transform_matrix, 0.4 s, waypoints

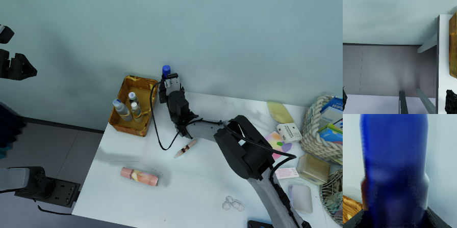R 493 59 105, 91 41 -6, 41 -91 0, 43. L 275 446 323, 49 1 -87, 2 -100 1, 94. Camera -5 -52 710, 49 9 -87, 18 -98 0
right matrix: 0.054 0.411 0.910 0.493 0.029 -0.912 0.410 0.059 0.998 0.004 -0.061 0.105; gripper: 0.043
left matrix: 0.870 0.025 0.492 0.275 0.025 -1.000 0.005 0.446 0.492 0.008 -0.870 0.323; gripper: 0.094

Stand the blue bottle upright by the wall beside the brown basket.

right matrix: -0.003 0.406 0.914 0.499 0.003 -0.914 0.406 0.060 1.000 0.004 0.002 0.093; gripper: 0.000
left matrix: 0.870 0.025 0.493 0.275 0.025 -1.000 0.005 0.446 0.493 0.008 -0.870 0.323
